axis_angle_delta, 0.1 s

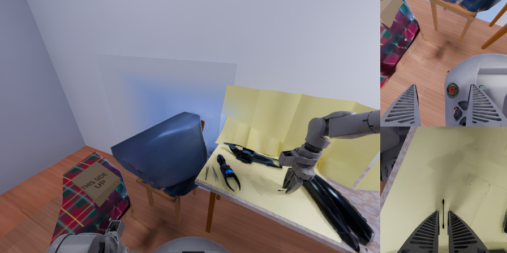R 358 -443 19, 0 7 -100, 100 -10 -1, 20. L 169 283 -166, 32 0 -95, 0 -100 0, 119. Base. Camera -118 24 627, 87 -1 -50, 0 -100 1

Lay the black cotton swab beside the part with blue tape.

right position: 0.0 0.0 -0.2; rotation: 0.13 -0.34 0.93 0.1; gripper: 2.1
left position: 0.0 0.0 0.0
base: 0.0 0.0 0.0
